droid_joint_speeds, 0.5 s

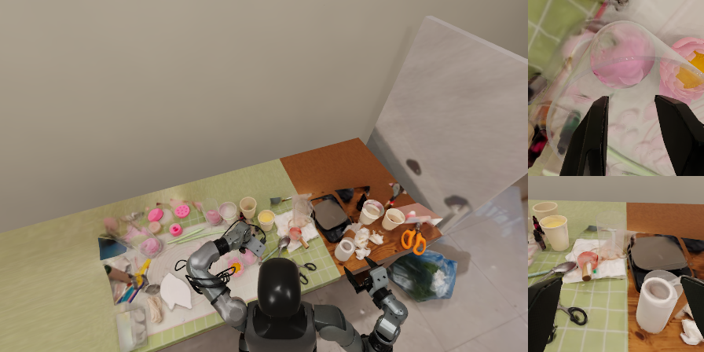R joints 10 -40 -90 -42 53 72 69, 176 -268 236, 87 42 -24, 43 -90 -2, 82. L joints -125 69 -110 -13 -25 19 -72, 270 139 107, -1 -1 -100, -85 52 0, 34. Camera -110 37 1085, 62 3 -78, 4 -100 -1

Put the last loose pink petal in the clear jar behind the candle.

[0.00, 0.00, 0.00, 0.00, 0.00, 0.00, 0.00, 0.00, -0.13, 0.21, 0.08, -0.04, -0.04, -0.11, -0.09, 0.60]
